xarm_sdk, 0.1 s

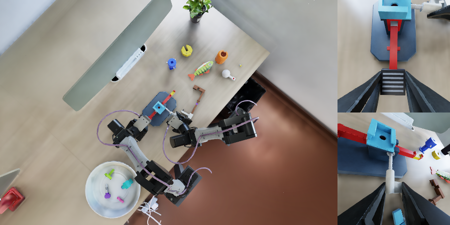R 276 -47 46, 76 -28 -59, -2 -91 40, 31. L 375 113 56, -2 -52 -86, -100 0 3, 44. Camera 240 50 1176, 7 -7 -100, -75 -66 0
right.set_servo_cartesian([275.6, -46.9, 45.7, 145.5, -44.6, 24.4])
right.set_gripper_position(290)
left.set_servo_cartesian([375.4, 112.7, 56.5, 178.3, -31.2, -88.9])
left.set_gripper_position(415)

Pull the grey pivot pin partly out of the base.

right.set_servo_cartesian([275.5, -47.0, 45.6, 145.5, -44.6, 24.4])
right.set_gripper_position(270)
left.set_servo_cartesian([376.4, 91.1, 56.4, 179.4, -31.8, -90.4])
left.set_gripper_position(0)
